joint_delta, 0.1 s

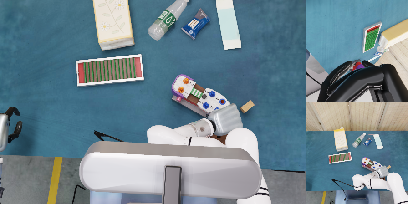R joints 82 -111 41 -76 42 125 -26, 373 -207 115, 55 20 -81, 34 -94 0, 23, tips -22 103 112, -42 122 137, -43 79 92, -54 79 74, -68 84 61. L joints -11 -69 8 -91 79 95 7, 320 420 187, 42 -61 -67, 88 9 47, 17, tips 28 97 114, 53 115 133, 49 78 87, 63 78 74, 72 83 55. Camera 209 1 1117, 19 1 -98, 3 -100 0

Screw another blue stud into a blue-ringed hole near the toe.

R470548460379477494483507t500500500i500500500m500500500r500500500 L500500500500500500500501t500500499i500499500r500500500
